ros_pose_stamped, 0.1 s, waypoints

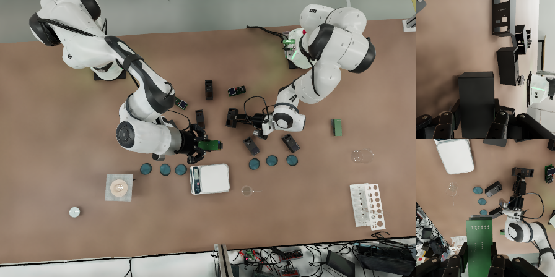R 497 -32 496, 6 61 -79, -100 10 0, 35. L 328 122 36, -22 -85 -47, -11 -46 88, 44. Camera 584 -39 1525, -11 1 -99, 7 100 0
right_pose: {position: {x: 0.4974, y: -0.0320, z: 0.4963}, orientation: {x: -0.636, y: 0.701, z: 0.219, w: 0.237}}
right_gripper: {position: 0.0349}
left_pose: {position: {x: 0.3279, y: 0.1215, z: 0.0360}, orientation: {x: 0.851, y: -0.106, z: -0.067, w: 0.510}}
left_gripper: {position: 0.0442}

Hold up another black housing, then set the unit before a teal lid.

right_pose: {position: {x: 0.4970, y: -0.0312, z: 0.4968}, orientation: {x: -0.637, y: 0.702, z: 0.214, w: 0.237}}
right_gripper: {position: 0.0000}
left_pose: {position: {x: 0.3292, y: 0.1212, z: 0.0366}, orientation: {x: 0.851, y: -0.105, z: -0.066, w: 0.511}}
left_gripper: {position: 0.0047}
